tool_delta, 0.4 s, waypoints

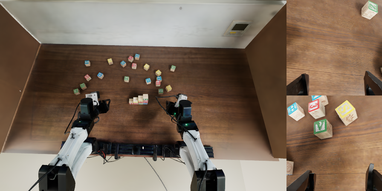R 168 846 274, -20 66 72, 93 37 -7, 58. L -242 848 285, 22 67 71, 93 -35 5, 60. Camera 933, 0 93 36, 100 0 0

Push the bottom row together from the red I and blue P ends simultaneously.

R544490459511504492543 L543509459489504508542
